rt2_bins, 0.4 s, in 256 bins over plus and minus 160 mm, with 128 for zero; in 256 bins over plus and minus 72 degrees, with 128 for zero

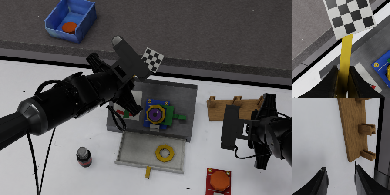R 429 -232 112, 57 1 -82, 82 1 57, 30. L 464 76 186, 74 -20 -64, -54 -75 -39, 11. Camera 18 -46 758, 57 10 -81, 18 -98 0

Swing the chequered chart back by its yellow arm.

0 128 128 128 128 128 128 179 127 128 127 128 128 128 168
